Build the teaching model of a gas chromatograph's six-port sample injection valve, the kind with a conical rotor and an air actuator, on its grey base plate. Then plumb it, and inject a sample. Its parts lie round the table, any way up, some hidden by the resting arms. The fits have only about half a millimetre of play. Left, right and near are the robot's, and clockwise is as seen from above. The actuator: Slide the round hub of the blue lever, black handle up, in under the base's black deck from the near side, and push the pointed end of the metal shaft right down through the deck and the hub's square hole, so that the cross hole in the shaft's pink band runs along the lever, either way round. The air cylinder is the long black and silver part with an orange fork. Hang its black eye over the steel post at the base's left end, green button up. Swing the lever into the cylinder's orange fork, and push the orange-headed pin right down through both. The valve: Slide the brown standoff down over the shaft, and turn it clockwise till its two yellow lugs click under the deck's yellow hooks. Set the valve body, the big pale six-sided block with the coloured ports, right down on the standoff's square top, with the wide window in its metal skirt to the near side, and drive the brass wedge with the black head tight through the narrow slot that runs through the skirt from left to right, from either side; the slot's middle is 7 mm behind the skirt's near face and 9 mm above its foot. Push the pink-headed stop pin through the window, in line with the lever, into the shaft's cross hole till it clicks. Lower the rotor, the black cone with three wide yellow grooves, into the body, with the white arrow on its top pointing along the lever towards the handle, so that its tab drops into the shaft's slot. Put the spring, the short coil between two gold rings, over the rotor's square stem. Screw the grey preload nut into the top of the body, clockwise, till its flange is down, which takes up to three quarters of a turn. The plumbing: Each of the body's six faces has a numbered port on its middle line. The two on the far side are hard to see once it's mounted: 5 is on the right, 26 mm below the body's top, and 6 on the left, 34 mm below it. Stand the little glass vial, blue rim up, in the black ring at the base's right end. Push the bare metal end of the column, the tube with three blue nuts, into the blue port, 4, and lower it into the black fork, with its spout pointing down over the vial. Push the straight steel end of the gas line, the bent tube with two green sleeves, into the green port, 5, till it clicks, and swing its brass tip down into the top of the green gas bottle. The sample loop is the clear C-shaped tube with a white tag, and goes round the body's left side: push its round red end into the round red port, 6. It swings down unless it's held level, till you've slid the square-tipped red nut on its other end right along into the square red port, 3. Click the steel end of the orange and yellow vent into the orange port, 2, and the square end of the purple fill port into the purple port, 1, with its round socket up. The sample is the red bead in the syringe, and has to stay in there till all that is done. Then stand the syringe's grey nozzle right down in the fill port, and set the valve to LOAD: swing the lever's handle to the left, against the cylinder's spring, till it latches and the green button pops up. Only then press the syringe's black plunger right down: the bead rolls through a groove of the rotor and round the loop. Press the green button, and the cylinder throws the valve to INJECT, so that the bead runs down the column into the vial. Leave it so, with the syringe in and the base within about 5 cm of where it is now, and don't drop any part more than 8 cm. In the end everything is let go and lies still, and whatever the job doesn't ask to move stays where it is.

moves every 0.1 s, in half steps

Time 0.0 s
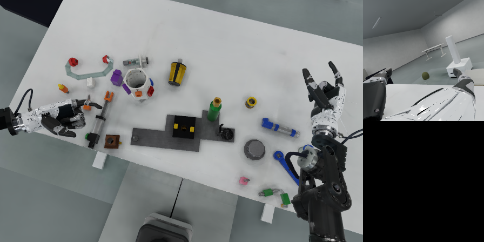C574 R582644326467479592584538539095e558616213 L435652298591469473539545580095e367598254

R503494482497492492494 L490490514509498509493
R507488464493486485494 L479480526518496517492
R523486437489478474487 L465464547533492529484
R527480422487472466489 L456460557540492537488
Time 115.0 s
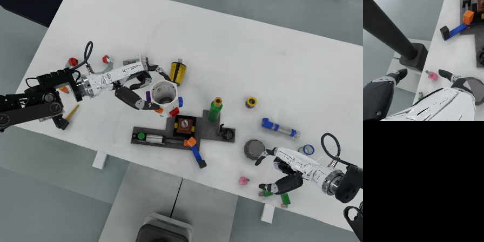C574 R543657262432569476500534594050e583576195 L484637310589521461540501592063e383589272

L565474449502538499490
L552486460502530499490
L544492467501524497490
L525516481500514500490
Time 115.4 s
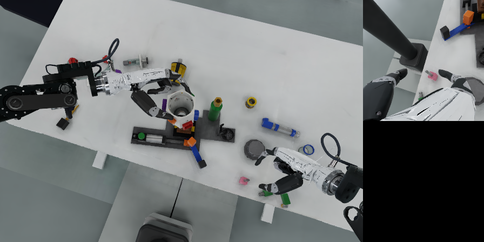C574 R543657262432569476500534594050e583576195 L495634301578521441560500580063e390589276

L511532490500506500490
L503526497
L503510497
L503502497
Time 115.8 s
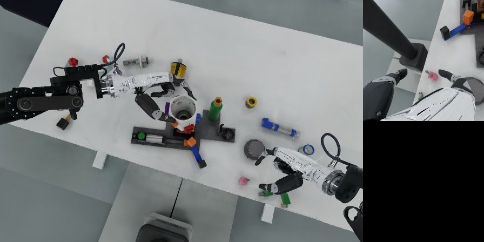C574 R543657262432569476500534594050e583576195 L496638300577522440561500579063e393591277

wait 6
L500504500
L502508499
L500512500498502501490
L500508500
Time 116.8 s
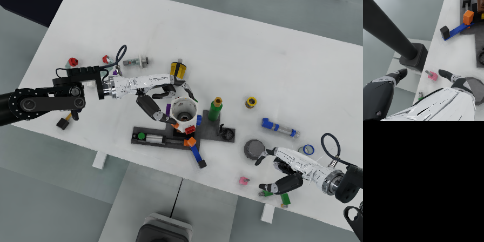C574 R543657262432569476500534594050e583576195 L496639300577521439562500578063e393592277

L500508500
L500510500
L498514501
L498510501
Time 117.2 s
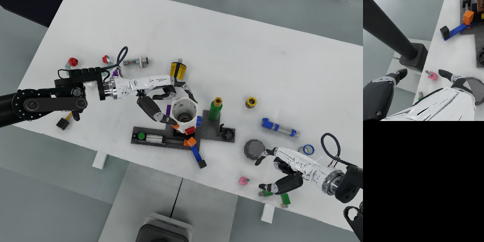C574 R543657262432569476500534594050e583576195 L496641300576521439562500578063e394593277

L500510500
L501510502
L498514501
L498508501
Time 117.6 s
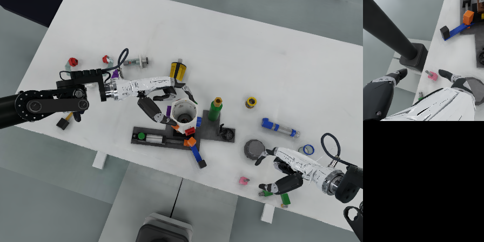C574 R543657262432569476500534594050e583576195 L496643300576521439562500578063e395594277

L500508500
L501506502
L498508501
L498508501
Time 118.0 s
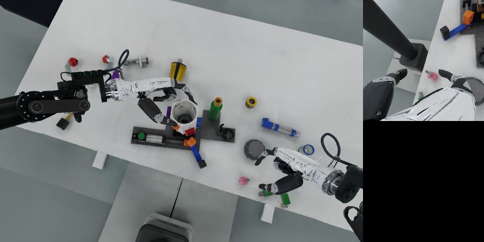C574 R543657262432569476500534594050e583576195 L496644300576521439562500578063e395595277

L498510501
L501508502
L501510502
L500512500
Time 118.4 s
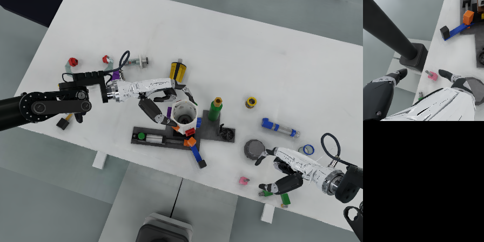C574 R543657262432569476500534594050e583576195 L496645300577521439562500578063e395596277

L498512501
L498510501
L500510500
L500510500
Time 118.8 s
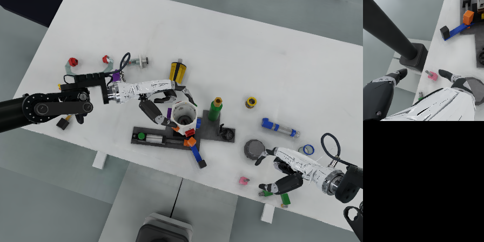C574 R543657262432569476500534594050e583576195 L496647300577521439562500578063e396597277

L500508500
L498508501
L498508501
L498508501
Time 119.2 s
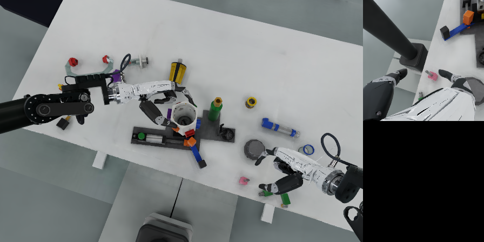C574 R543657262432569476500534594051e583576195 L496648300577521439562500578063e396598277

L500508500
L500510500
L498512501
L500500500500500500490
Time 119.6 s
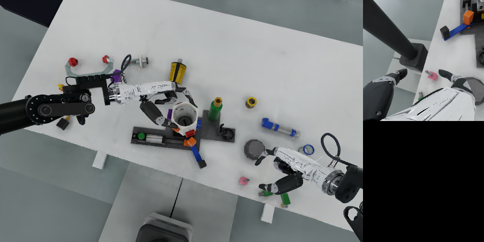C574 R543657262432569476500534594051e583576195 L496648300576519439563500578063e397598277

hold
hold
hold
L500502500500500500514
L500502500500500500512
